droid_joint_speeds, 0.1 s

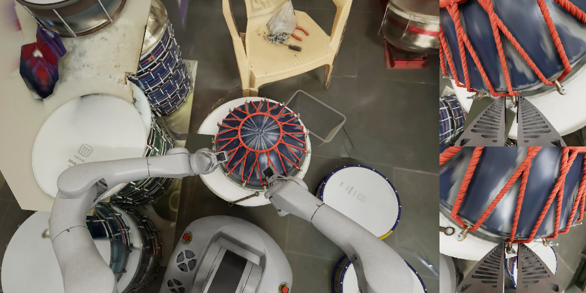R joints 32 -22 -111 -91 97 -58 -36, 541 -63 100, 38 -5 -92, 81 -46 36, 25. L joints -7 63 83 -113 -64 61 14, 517 251 81, 39 -1 -92, -73 -62 -29, 23. Base. Camera 269 12 1204, 26 21 -94, 44 -90 -8

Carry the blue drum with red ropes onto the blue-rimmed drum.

[0.05, -0.13, 0.01, -0.16, 0.01, 0.03, -0.02, 1.00, -0.08, -0.02, -0.03, -0.05, -0.13, 0.15, 0.09, 1.00, 0.000, 0.000, 0.00]
